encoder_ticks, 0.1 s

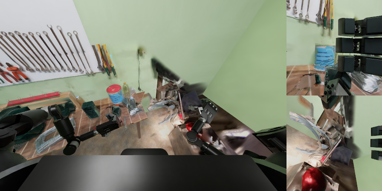R joints 96 -59 -117 -78 98 -89 -47, 524 -480 234, 61 20 -77, -20 98 10, 114, tips -112 -40 144, -161 -173 131, -136 -196 131, -109 -214 122. L joints -129 -37 -117 -85 -73 -95 118, 464 310 150, 92 37 -14, 36 -66 66, 0, tips -113 78 119, -80 74 106, -55 90 106, -34 108 99. Torso joints 10. Base. Camera 40 2 837, 73 1 -68, 0 -100 -1
3140,1376,719,1158,3158,1035,1517,114,-112,-40,144,-161,-173,131,-136,-196,131,-109,-214,122,576,1629,714,1082,1213,973,3393,0,-113,78,119,-80,74,106,-55,90,106,-34,108,99,10,0,0,2048

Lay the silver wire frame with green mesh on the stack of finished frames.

3140,1376,719,1158,3158,1035,1517,114,-112,-40,144,-161,-173,131,-137,-196,131,-109,-214,123,598,1629,614,1194,1247,1050,3285,0,-112,77,120,-80,74,106,-55,89,105,-34,107,98,10,0,0,2048
